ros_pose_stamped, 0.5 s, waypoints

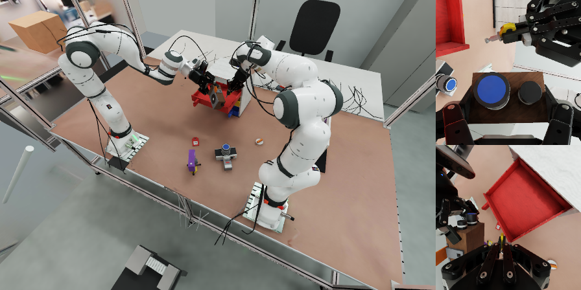R 394 -74 352, -25 44 -86, 70 -54 -47, 6. L 341 -8 379, -11 -92 -37, 6 -38 92, 73. Camera -466 -403 1069, 53 25 -81, 43 -90 0
right_pose: {position: {x: 0.3939, y: -0.0735, z: 0.3519}, orientation: {x: -0.876, y: -0.406, z: 0.021, w: 0.260}}
right_gripper: {position: 0.0063}
left_pose: {position: {x: 0.3406, y: -0.0085, z: 0.3789}, orientation: {x: 0.829, y: -0.008, z: -0.062, w: 0.556}}
left_gripper: {position: 0.0732}

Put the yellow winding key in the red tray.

right_pose: {position: {x: 0.4083, y: -0.0553, z: 0.2870}, orientation: {x: -0.845, y: -0.436, z: 0.075, w: 0.300}}
right_gripper: {position: 0.0000}
left_gripper: {position: 0.0329}
